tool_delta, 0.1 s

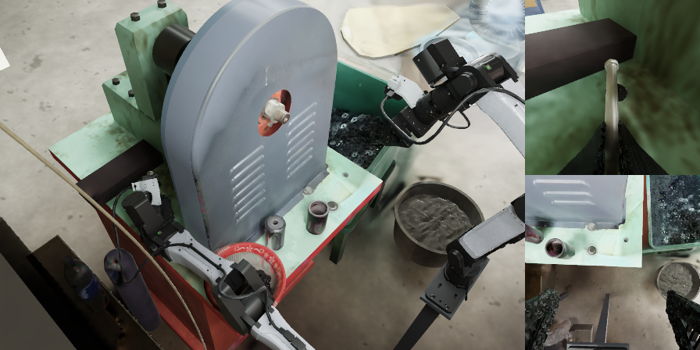R 309 703 704, -34 89 30, 67 1 74, 94. L -302 970 711, -21 41 88, 97 -2 24, 12. Camera 1006, 0 78 63, 100 0 0

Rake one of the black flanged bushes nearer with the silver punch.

R500500500 L500499498500500500488
